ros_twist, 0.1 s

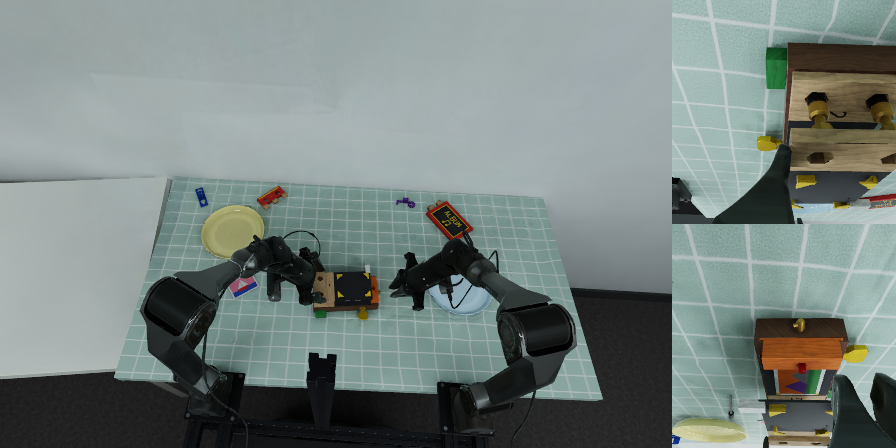R 247 -124 96, -6 49 -87, -99 -10 0, 16. L 252 68 91, 5 -50 -87, 99 11 0, 80. Camera -141 30 1025, 53 1 -85, 6 -100 3

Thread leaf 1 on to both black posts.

right_twist: {linear: {x: 0.000, y: 0.000, z: 0.000}, angular: {x: 0.00, y: 0.00, z: 0.00}}
right_gripper: {position: 0.016}
left_twist: {linear: {x: 0.000, y: 0.001, z: -0.011}, angular: {x: 0.00, y: 0.00, z: 0.00}}
left_gripper: {position: 0.068}
